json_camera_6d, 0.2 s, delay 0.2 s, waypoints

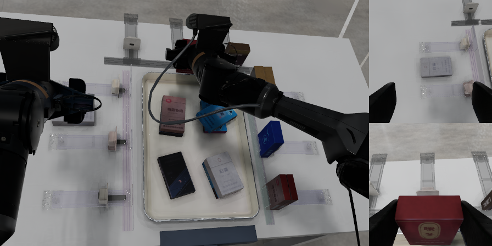R 22 -168 761, -16 -46 87, 98 4 20, 54. L -204 -48 507, -19 -21 96, 98 6 21, 72. Camera 719, 21 -45 -87
{"right": {"position": [0.022, -0.168, 0.761], "rotation": [0.132, -0.888, -0.440, 0.978, 0.045, 0.203], "gripper": 0.054}, "left": {"position": [-0.204, -0.048, 0.507], "rotation": [0.099, -0.975, -0.198, 0.976, 0.057, 0.208], "gripper": 0.072}}

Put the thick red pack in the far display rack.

{"right": {"position": [0.019, -0.191, 0.778], "rotation": [0.147, -0.819, -0.555, 0.980, 0.043, 0.196], "gripper": 0.049}, "left": {"position": [-0.204, -0.048, 0.507], "rotation": [0.105, -0.975, -0.196, 0.977, 0.064, 0.205], "gripper": 0.071}}
